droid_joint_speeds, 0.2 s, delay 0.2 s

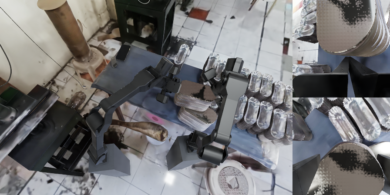R joints -27 63 80 -81 -6 44, 205 -344 269, 43 -10 -90, -85 -37 -36, 86. L joints -55 109 105 -44 13 70, 268 -179 241, 20 -66 -72, -70 41 -58, 0. Camera -153 -2 915, 48 -3 -87, -10 -99 -2

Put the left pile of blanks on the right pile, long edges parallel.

[-0.45, -0.20, -0.06, -0.14, 0.00, -0.03, 0.00, -0.10, 0.27, 0.38, -0.14, 0.13, 0.15, 1.00]
